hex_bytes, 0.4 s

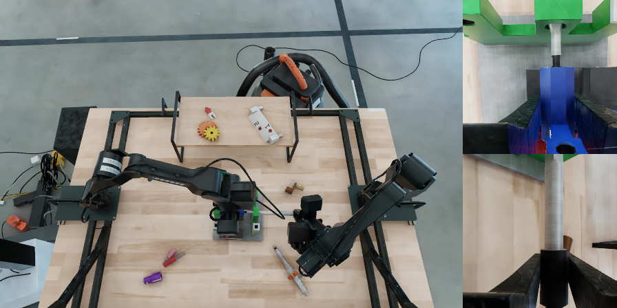R 192 954 235, -34 70 63, 3 -66 75, 20. L -9 953 246, 26 96 -6, -5 -5 -100, 24. Camera 1042, -2 90 43, 100 2 0

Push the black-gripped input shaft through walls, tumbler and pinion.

9987FF8A47FF801802E587FC8058017FA7FC815DB5
